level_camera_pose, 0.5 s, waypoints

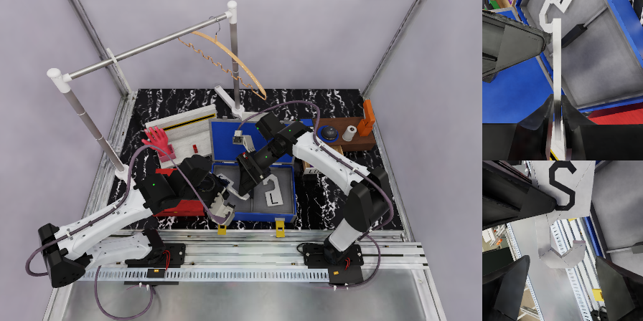R 16 750 339, -72 61 -32, 34 72 60, 76. L -50 745 343, 70 68 22, -49 68 -55, 7. Camera 947, 0 86 50, 100 0 0
R504687335428561468534572560076 L488686336570568522451568445007

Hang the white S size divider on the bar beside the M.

R529678344431572502556552565077 L473670342577530556502587450000
